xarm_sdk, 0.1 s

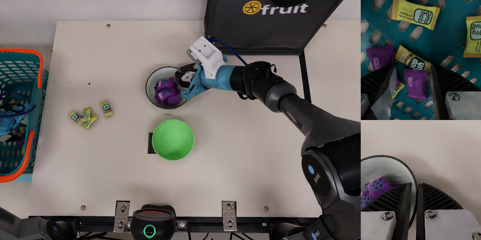R 429 -23 202, 39 65 -65, 76 -63 -18, 7. L 305 501 29, 2 2 -100, 67 -74 0, 41. Camera 109 -25 847, 27 1 -96, 0 -100 -1
right.set_servo_cartesian([429.3, -23.3, 201.9, -164.8, -47.8, 39.1])
right.set_gripper_position(64)
left.set_servo_cartesian([304.9, 501.1, 29.1, -179.9, -2.0, 42.1])
left.set_gripper_position(373)

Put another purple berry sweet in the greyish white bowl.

right.set_servo_cartesian([429.3, -23.0, 202.0, -164.6, -47.8, 39.0])
right.set_gripper_position(0)
left.set_servo_cartesian([300.0, 490.0, 18.0, -180.1, -0.1, 42.4])
left.set_gripper_position(366)
